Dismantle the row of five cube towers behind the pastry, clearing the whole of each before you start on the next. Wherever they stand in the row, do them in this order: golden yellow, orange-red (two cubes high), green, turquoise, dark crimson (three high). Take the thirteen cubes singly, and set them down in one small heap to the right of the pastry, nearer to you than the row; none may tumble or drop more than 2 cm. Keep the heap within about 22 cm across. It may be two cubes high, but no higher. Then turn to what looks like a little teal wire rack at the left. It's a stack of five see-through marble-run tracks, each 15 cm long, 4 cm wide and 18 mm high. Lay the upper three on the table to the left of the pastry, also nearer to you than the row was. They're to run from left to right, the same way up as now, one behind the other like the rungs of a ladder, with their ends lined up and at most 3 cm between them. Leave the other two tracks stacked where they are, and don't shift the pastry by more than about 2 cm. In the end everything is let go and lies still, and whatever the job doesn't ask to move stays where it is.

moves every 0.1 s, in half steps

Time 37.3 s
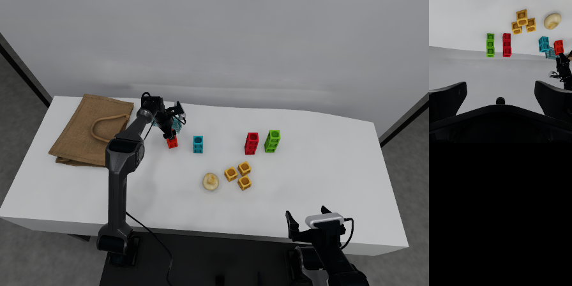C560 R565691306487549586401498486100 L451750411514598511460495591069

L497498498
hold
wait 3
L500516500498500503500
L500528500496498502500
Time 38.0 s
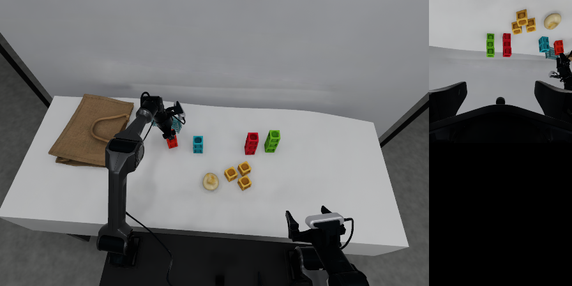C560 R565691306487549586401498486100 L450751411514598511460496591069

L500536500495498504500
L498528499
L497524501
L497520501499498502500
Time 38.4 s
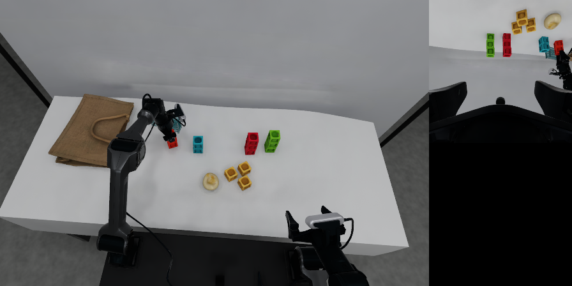C560 R565691306487549586401498486100 L450755411514599508459499591069

L498522503
L497524501498498503500
L498524503
L497522505498498503500
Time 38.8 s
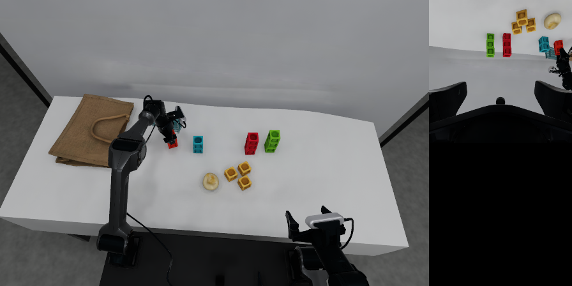C560 R565691306487549586401498486100 L450758410514599506459501591069

L498514506
L498508503
L498504503
L496504502
L496504502
L497504501
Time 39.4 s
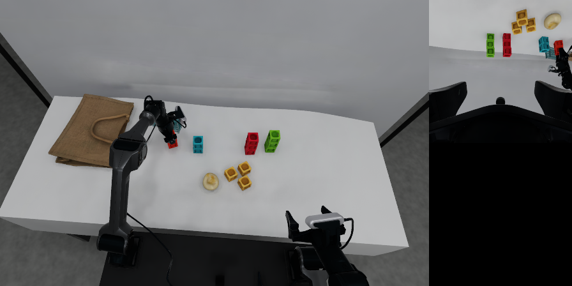C560 R565691306487549586401498486100 L450759411513599506459500591069

L499504502
L499502502502500501460
L502502501500502500460
L503500499500502500473
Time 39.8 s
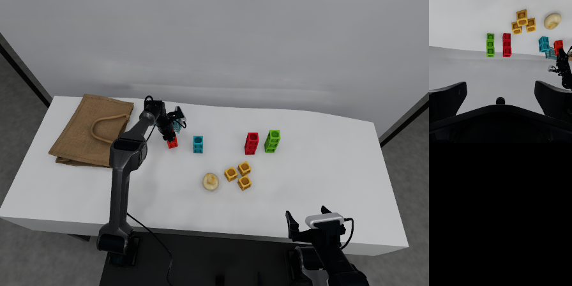C560 R565691306487549586401498486100 L450760411512599506458500591044

L501500498500502500485
L503500499500502500485
L501500498500502500485
L502476497
L503450495
L519434482
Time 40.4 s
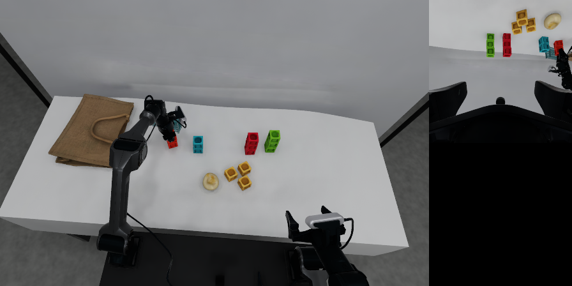C560 R565691306487549586401498486100 L450759410512599505459501591044

L536422471
L552436457503498499490
L559456446
L562472442498496499490
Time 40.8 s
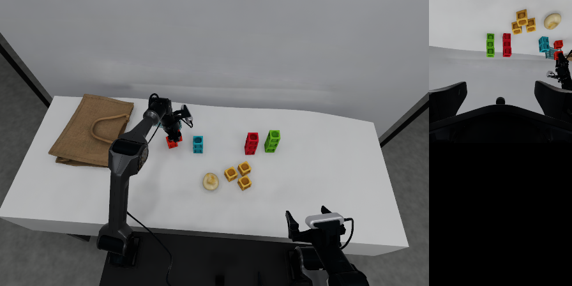C560 R565691306487549586401498486100 L459748403512599504460501592044

L562478445
L563480451504494498490
L563482451504494498490
L563484451504494498490
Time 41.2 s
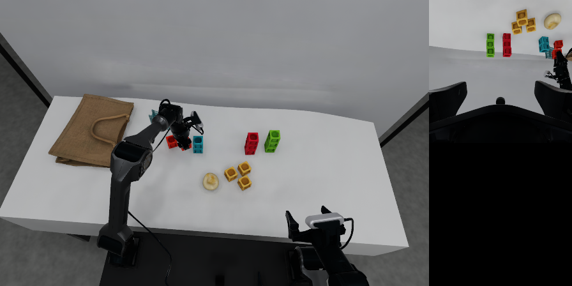C560 R565691306487549586401498486100 L469746393512599503459502591044

L563486451504494498490
L563488451504494498490
L565490452504496498490
L565492452504496498490
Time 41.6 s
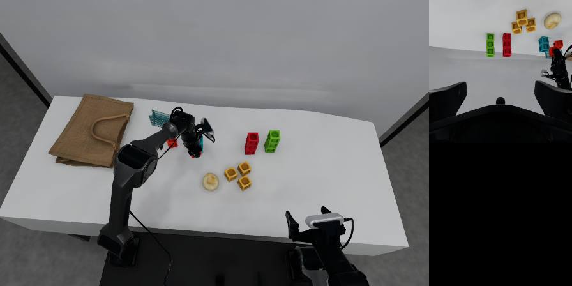C560 R565691306487549586401498486100 L480745384512599504458502591044

L564492449504494498490
L564494449504494498490
L563494451504494498490
L565496452504494498490
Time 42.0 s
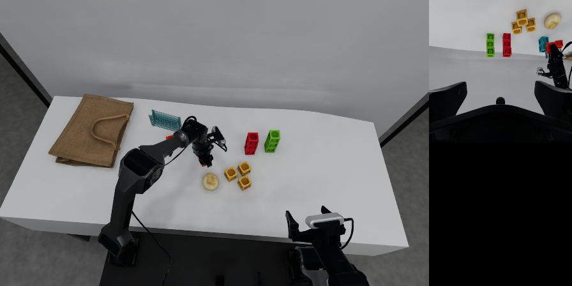C560 R565691306487549586401498486100 L491746374511599504457501590044

L563498451504494498490
L563502451504496498490
L563506451502496497490
L565510452502496497490
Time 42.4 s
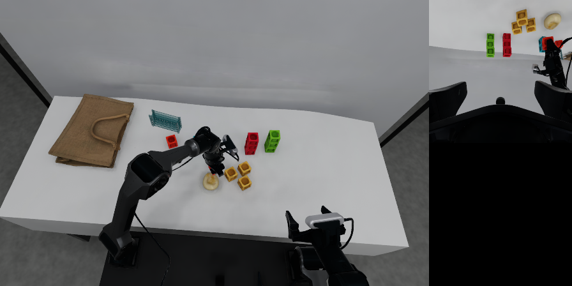C560 R565691306487549586401498486100 L502746365511599505456501590044

L563518451502494497490
L562530452502494497490
L561536454502494497490
L553546458
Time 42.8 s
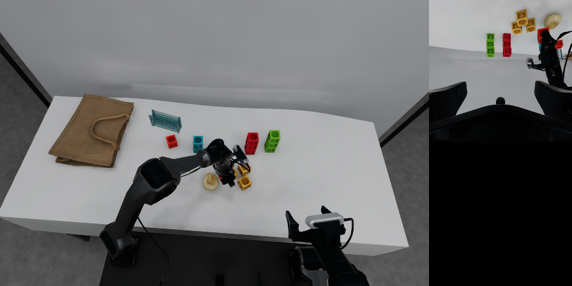C560 R565691306487549586401498486100 L512751356512599505454501589044

L551552462
L533538479
L525540490
L521540497
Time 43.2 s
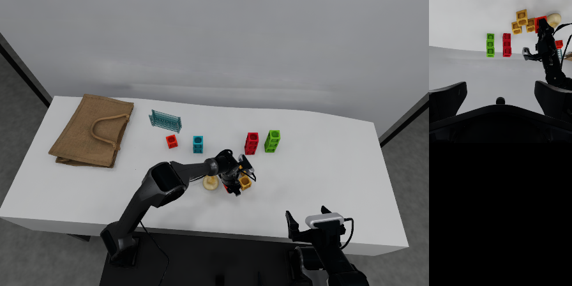C560 R565691306487549586401498486100 L517759351511599505454501589044

L520542499
L517528499
L512522503
L508522505
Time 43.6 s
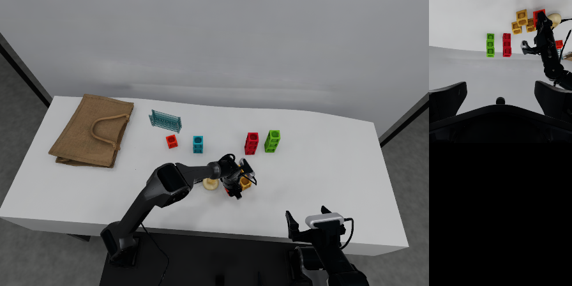C560 R565691306487549586401498486100 L518765350511599505454500589044

L508522505
L507520504
L505520503
L504518505
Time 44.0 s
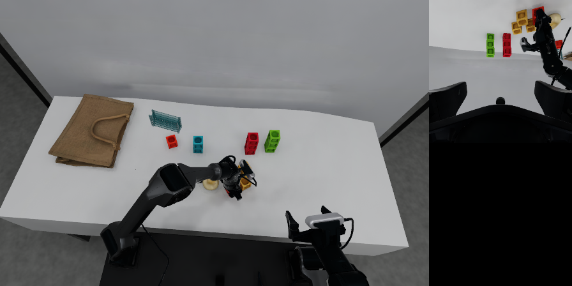C560 R565691306487549586401498486100 L519768350512599506454500589044

L504518505
L502516504
L502510504
L502504504
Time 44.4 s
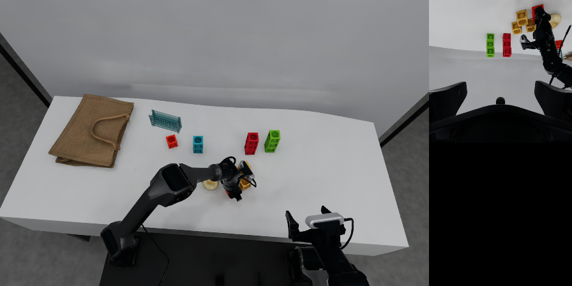C560 R565691306487549586401498486100 L519770350512599506454500589044

L502502504
L501502503
hold
hold
L499502502500498500514
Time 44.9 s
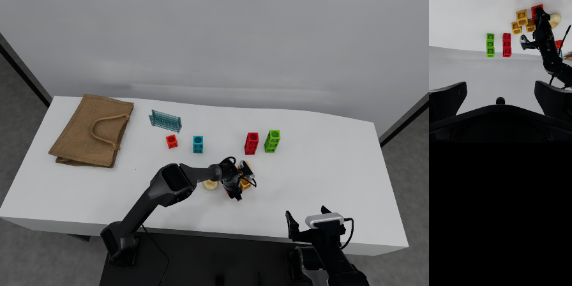C560 R565691306487549586401498486100 L519771350512599507453500588045

L499502502500498500509
L500502500500500500505
hold
hold
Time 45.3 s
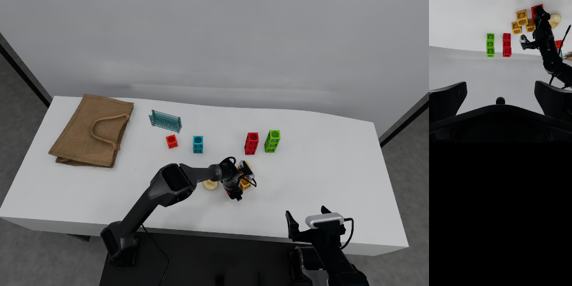C560 R565691306487549586401498486100 L519771351512599507453500588053

hold
L497476501
L497452501
L483426511500500500505
L470410524501502498505
L455420535501502498510
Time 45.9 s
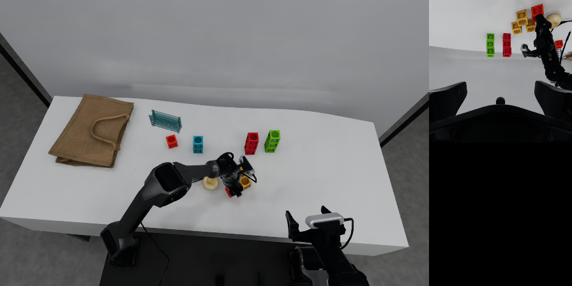C560 R565691306487549586401498486100 L518761353514599508453499589059

L443438544501502498508
L436456547501502498509
L435464548502504497505
L435470548502504497500
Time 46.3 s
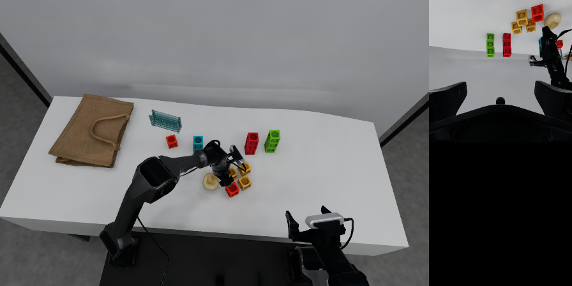C560 R565691306487549586401498486100 L507754361514599509455498589069

L438474550502504494500
L441476554504504491500
L442478555507504490500
L444480557507504490500
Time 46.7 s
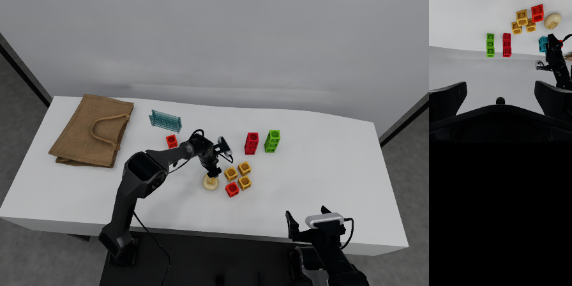C560 R565691306487549586401498486100 L496752370517598510457498590069

L443482558507504490500
L441484557507504490500
L441486557507504490500
L441488557505504492500
